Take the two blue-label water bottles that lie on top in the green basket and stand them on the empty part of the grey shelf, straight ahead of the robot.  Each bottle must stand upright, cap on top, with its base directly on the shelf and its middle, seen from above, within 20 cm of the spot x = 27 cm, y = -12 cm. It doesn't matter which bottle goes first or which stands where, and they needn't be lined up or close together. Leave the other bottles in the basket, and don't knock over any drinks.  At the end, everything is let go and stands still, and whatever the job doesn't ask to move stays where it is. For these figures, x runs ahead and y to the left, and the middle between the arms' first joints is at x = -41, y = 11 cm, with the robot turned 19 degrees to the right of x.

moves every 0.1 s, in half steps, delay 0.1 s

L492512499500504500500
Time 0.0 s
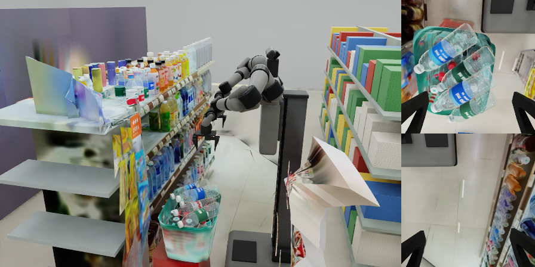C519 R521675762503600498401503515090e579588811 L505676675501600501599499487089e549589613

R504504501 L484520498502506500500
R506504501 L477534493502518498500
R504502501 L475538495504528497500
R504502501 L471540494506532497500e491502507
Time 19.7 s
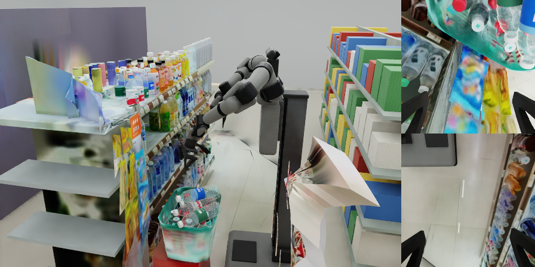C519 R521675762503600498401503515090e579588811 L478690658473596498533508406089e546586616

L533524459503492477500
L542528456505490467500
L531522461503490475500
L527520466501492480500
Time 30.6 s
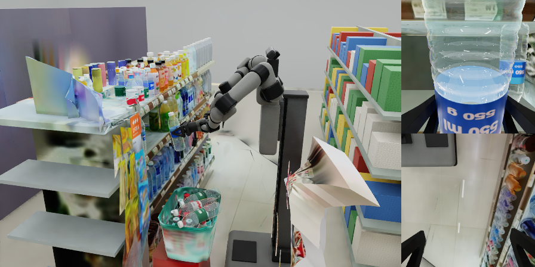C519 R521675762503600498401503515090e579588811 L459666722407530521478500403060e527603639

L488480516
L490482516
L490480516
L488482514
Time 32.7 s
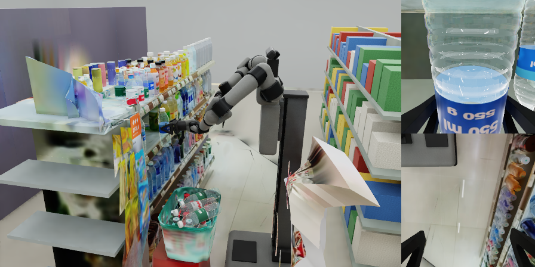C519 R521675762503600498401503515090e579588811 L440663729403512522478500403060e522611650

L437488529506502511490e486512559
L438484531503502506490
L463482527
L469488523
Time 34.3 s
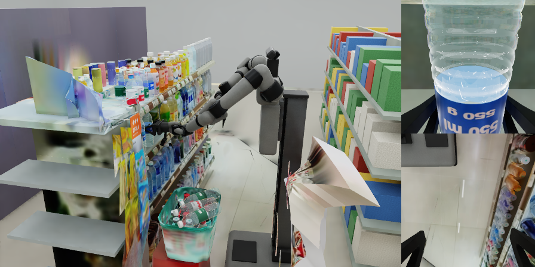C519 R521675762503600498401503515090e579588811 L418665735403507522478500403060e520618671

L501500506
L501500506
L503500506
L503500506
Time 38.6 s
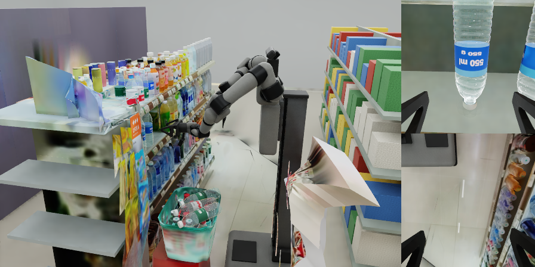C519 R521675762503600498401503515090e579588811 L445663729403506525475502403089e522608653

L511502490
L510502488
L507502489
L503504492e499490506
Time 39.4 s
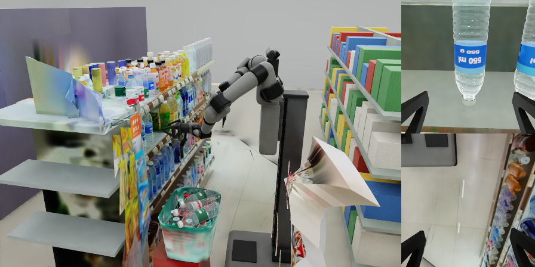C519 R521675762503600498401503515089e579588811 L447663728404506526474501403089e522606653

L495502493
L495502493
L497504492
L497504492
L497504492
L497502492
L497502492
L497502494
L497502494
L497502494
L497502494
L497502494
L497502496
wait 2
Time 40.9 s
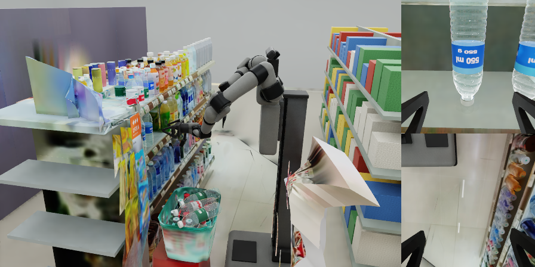C519 R521675762503600498401503515089e579588811 L447663727403506524476501403089e522606653

hold
hold
hold
hold
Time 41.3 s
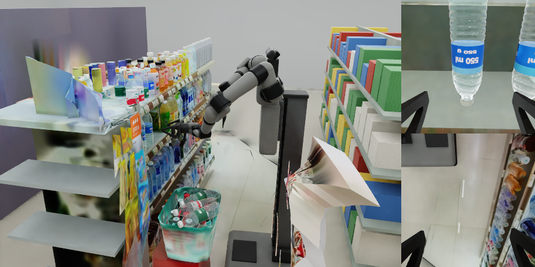C519 R521675762503600498401503515089e579588811 L447663727403506524476501403089e522606653

hold
hold
hold
hold
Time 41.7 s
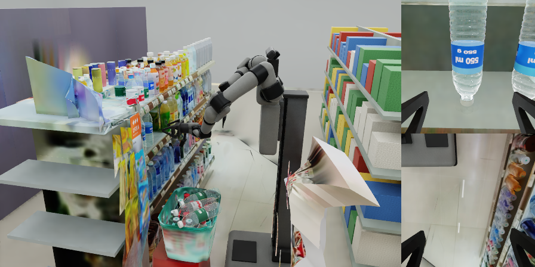C519 R521675762503600498401503515089e579588811 L447663727403506524476501403089e522606653

hold
hold
hold
hold
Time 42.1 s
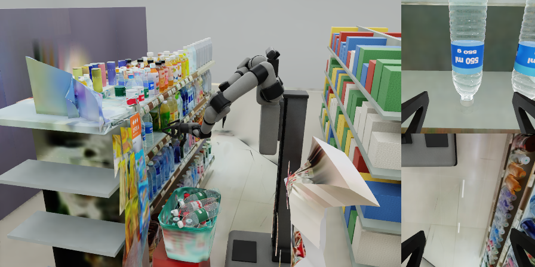C519 R521675762503600498401503515089e579588811 L447663727403506524476501403089e522606653

done
